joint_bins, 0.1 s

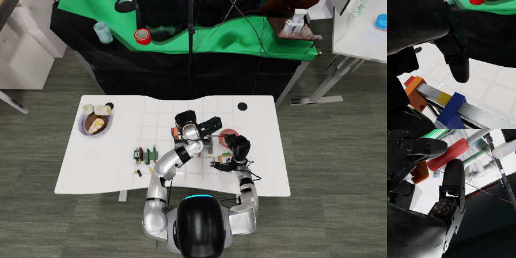R joints -16 -25 10 38 -49 -28 -72, 366 -169 182, 88 43 -19, 24 -7 97, 12, tips -8 78 125, 2 99 124, -44 50 62. L joints -83 6 -58 32 33 78 -40, 390 -19 251, -2 -19 -98, -100 5 1, 55, tips -17 -53 127, -18 -120 126, -52 -47 58. Camera 1 3 1077, 42 -2 -91, -8 -100 -2

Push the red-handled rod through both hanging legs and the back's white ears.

128 128 128 128 128 128 128 0 128 128 128 128 128 128 128 128 128 128 128 128 128 129 128 128 157 128 128 128 128 128 128 128 128 128
